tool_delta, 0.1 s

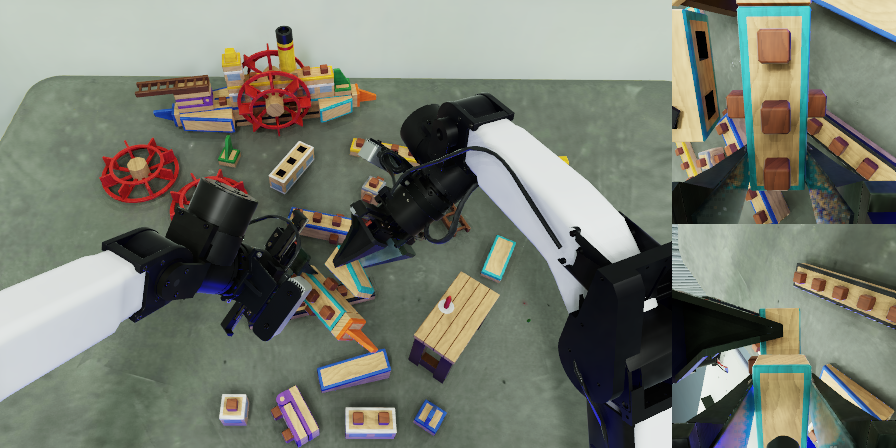R 19 556 342, -70 65 -31, 57 76 31, 31. L -40 590 336, 56 76 32, -57 64 -53, 31. Camera 708, 0 81 58, 100 0 0

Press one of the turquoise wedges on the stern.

R500500499500500500469 L500500500500500500469
